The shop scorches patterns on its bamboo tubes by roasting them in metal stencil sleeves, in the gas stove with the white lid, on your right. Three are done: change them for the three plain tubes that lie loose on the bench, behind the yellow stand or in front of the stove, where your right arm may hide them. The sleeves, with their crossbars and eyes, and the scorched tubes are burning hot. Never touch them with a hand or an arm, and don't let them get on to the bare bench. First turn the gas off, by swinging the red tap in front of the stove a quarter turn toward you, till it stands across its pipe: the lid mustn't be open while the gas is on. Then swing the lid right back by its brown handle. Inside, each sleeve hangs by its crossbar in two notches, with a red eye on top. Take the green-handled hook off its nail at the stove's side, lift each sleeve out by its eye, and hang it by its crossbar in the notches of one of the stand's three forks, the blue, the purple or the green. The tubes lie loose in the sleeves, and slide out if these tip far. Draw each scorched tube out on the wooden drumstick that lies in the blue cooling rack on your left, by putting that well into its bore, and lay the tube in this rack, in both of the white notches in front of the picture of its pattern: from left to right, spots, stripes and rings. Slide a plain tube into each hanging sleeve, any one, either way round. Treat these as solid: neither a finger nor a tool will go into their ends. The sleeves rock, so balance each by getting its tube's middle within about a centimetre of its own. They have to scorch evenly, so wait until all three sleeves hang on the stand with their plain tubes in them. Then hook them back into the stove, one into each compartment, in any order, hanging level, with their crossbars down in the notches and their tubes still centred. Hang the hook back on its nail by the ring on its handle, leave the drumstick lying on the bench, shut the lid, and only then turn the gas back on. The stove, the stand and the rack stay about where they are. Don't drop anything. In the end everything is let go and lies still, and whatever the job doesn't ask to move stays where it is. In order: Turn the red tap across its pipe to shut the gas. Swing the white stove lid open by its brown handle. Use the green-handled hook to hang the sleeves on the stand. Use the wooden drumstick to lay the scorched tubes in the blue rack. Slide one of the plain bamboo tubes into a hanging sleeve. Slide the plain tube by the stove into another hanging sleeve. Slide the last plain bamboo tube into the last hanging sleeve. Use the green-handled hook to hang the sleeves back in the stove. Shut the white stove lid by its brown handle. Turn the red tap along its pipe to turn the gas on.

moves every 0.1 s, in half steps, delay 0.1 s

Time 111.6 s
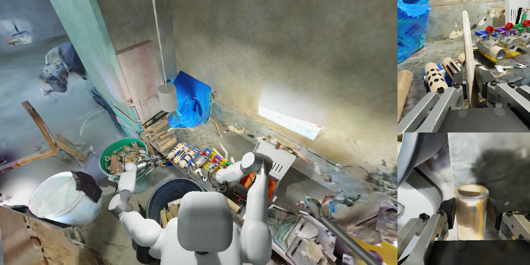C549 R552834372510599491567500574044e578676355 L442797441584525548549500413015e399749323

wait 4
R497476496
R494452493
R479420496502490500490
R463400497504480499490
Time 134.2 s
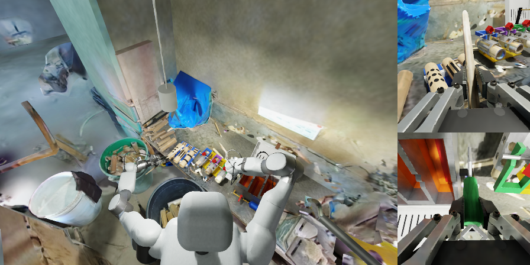C549 R583785408532584544418501558022e597653335 L442797441584525548549500413015e399749323

R448392476493504507490e517454445
R414432487485510515490
R389466498480514521490
R403504534487508515490
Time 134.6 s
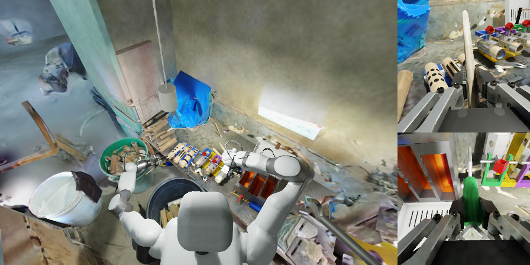C549 R567771402527591531423501564022e597647330 L442797441584525548549500413015e399749323

R427530562493504507490
R457534550e472546553
R473524538e489538535
R488512519
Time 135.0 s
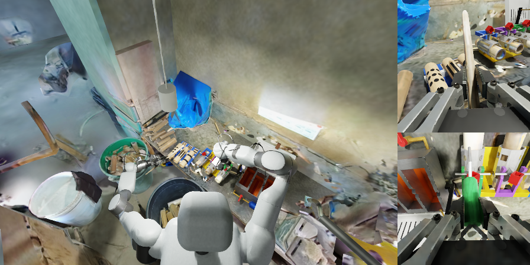C549 R557776412524593528424500565022e590653339 L442797441584525548549500413015e399749323

R493502507
R497496505
R496498503
hold
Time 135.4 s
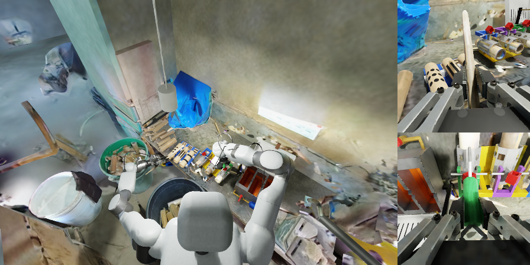C549 R557777413524593528424500565022e590655340 L442797441584525548549500413015e399749323

hold
R504500509
R511500516
R521500524
R526500529
R527500531
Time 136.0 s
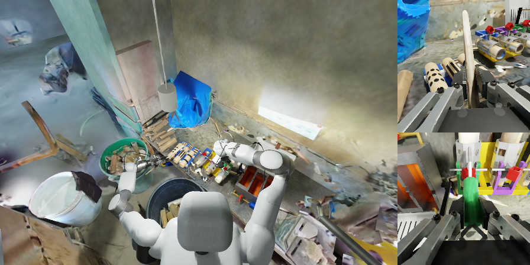C549 R560777417524593528424500565022e591656341 L442797441584525548549500413015e399749323

R524500530e515516505
R515498515505500497490e511510502
R503496504509500494490
R490494492512498489490
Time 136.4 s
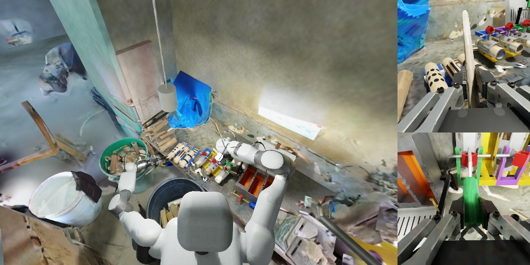C549 R563777420526591531424500565022e591657341 L442797441584525548549500413015e399749323

R490492492516500487490
R489494488514498487490
R491494487514498487490
R496486491509500492490e500500500
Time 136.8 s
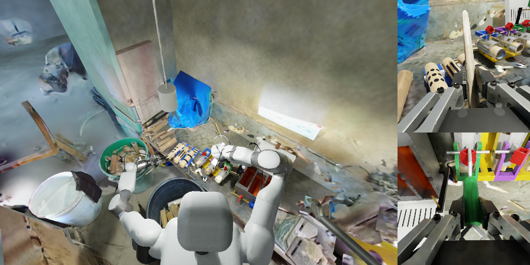C549 R561775419535584541424499565022e588655341 L442797441584525548549500413015e399749323

R498480492e513502495
R495476495
R489472494
R472480475
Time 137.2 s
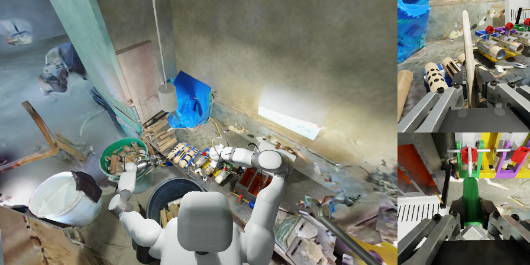C549 R561771417536584541424500565022e588654341 L442797441584525548549500413015e399749323

R459490457
R442496438e491500504
R437494433e489502506
R430498429
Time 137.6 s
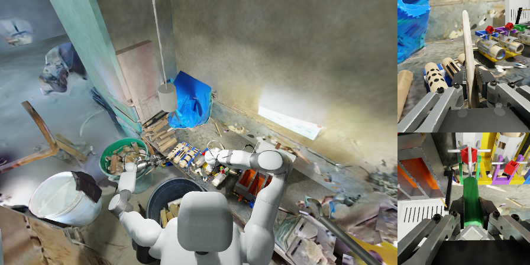C549 R551770406536583542425500566022e586652340 L442797441584525548549500413015e399749323

R432500428
R447486441
R460474453
R482442473
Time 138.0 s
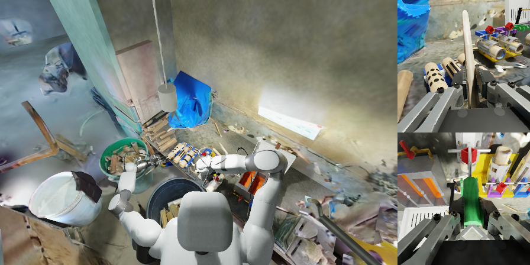C549 R541768393536584541425500566022e583649339 L442797441584525548549500413015e399749323

R499420484
R525404495504498497490
R544402493
R575424497499498496490
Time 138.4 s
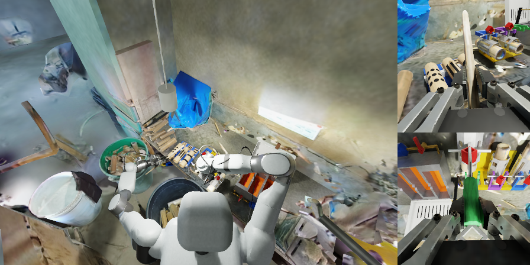C549 R546752390537583541424502564022e588642330 L442797441584525548549500413015e399749323

R598448498496498493490e552464426
R622476497494500489490e549474431
R635488501494498489490
R641496500492498489490
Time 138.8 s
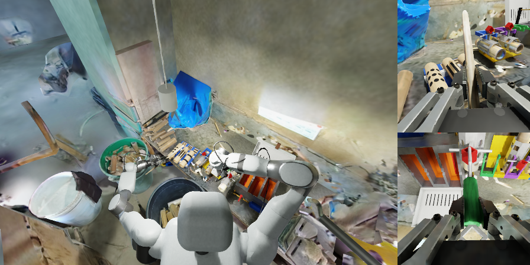C549 R569745390541582539422510562022e600638317 L442797441584525548549500413015e399749323

R638498498492500489490
R636498498494500489490e546500444
R638498498494498489490e539500443
R640494498494498489490
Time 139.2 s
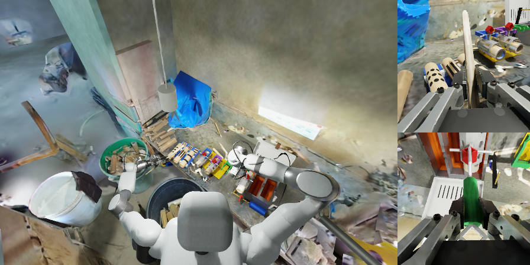C549 R597745390547581535421520558022e612640306 L442797441584525548549500413015e399749323

R641496500492500489490
R635496501492500489490
R631496502494500491490
R609504502496500493490
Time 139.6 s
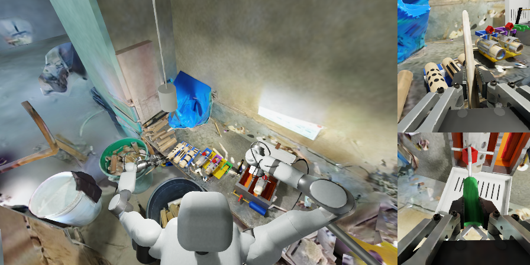C549 R624746389552580531422530555022e620643298 L442797441584525548549500413015e399749323

R592514501496502493490e514510487
R559532500e507510505
R539544500499500496490
R516542499
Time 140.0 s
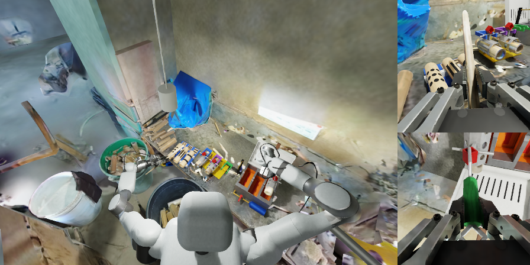C549 R637752390555578530423533554022e623646297 L442797441584525548549500413015e399749323

R505528497
R502510500
hold
hold
